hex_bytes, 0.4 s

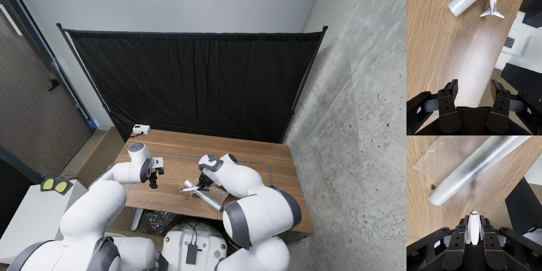R 1 999 496, -55 83 -10, 19 1 -98, 16. L -256 915 481, 9 100 0, 23 -2 -97, 50. Camera 1151, 2 72 69, 100 -3 0

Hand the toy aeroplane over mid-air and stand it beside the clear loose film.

9AF8B968D83B80F873FFC7187CA7DB800800800681
